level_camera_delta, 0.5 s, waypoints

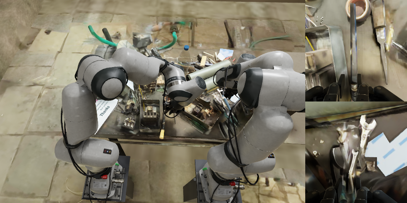R 468 1029 626, 2 100 -5, 94 0 33, 28. L 88 1032 528, -37 93 4, 92 37 -13, 25. Camera 1115, -1 86 51, 100 1 0

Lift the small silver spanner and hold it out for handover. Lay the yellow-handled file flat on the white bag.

R500520502499501500500 L498518508502500501499
